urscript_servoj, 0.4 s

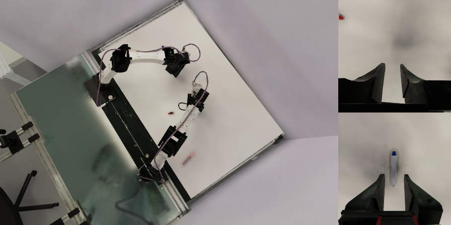R joints 23 121 91 -43 -9 -29, 402 -122 40, 20 27 -94, -80 60 0, 36. L joints -24 126 106 -56 -7 -42, 417 121 68, 25 3 -97, 31 -95 5, 36. Camera 129 -266 1318, 10 15 -98, 84 -55 0
servoj([0.4093, 2.1193, 1.5898, -0.7433, -0.1610, -0.5011]) # right
rq_move(155) # right
servoj([-0.4137, 2.2017, 1.8479, -0.9860, -0.1241, -0.7276]) # left
rq_move(156) # left

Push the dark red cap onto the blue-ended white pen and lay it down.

servoj([0.4074, 2.1441, 1.5278, -0.6565, -0.1629, -0.5037]) # right
servoj([-0.4977, 2.2126, 1.8364, -0.9105, -0.1659, -0.6059]) # left
rq_move(154) # left
